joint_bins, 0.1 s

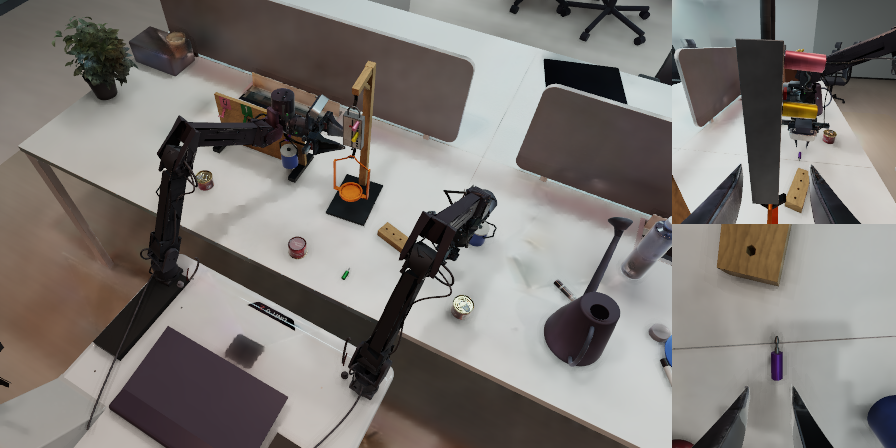R joints -8 123 101 -69 -12 -96, 414 -330 48, -2 21 -98, 100 -4 -3, 31. L joints -16 113 85 26 66 3, 449 8 282, 13 -99 -1, -99 -13 3, 46. Camera -399 -448 1189, 53 30 -80, 49 -87 0

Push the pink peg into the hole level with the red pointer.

129 128 126 131 128 129 88 128 128 128 128 128 128 133
